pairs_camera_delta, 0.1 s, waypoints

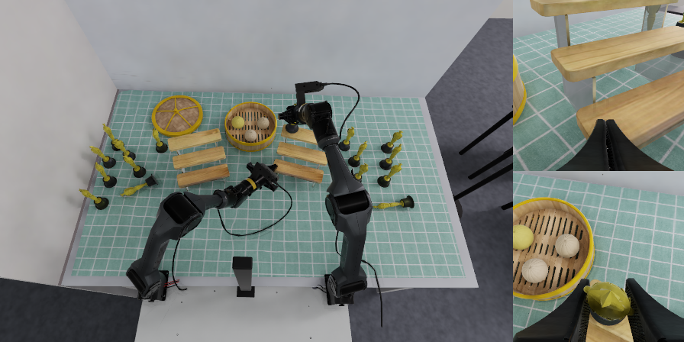R 133 -206 977, -13 -25 96, 98 -15 10, 27. L 67 -13 1079, 67 -47 57, 71 63 -31, 0. Camera 1022, 2 -46 -89

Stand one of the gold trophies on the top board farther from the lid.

R: position x=+0 y=+1 z=-3 rotation rx=+0.6 ry=-0.3 rz=+0.3 grip=-7 | L: position x=-7 y=+19 z=+22 rotation rx=-3.8 ry=-3.3 rz=+1.6
